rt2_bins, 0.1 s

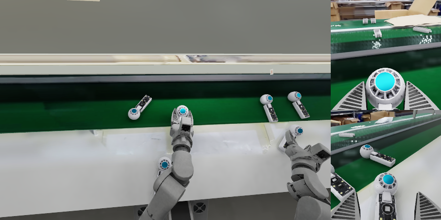R 417 -614 87, 59 -66 -47, -74 -67 0, 98. L 584 -34 92, 87 -19 -46, -21 -98 0, 66. Camera 288 116 758, 42 -9 -90, -6 -100 7

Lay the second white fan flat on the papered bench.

0 128 128 128 128 128 128 42 124 128 127 128 128 128 201
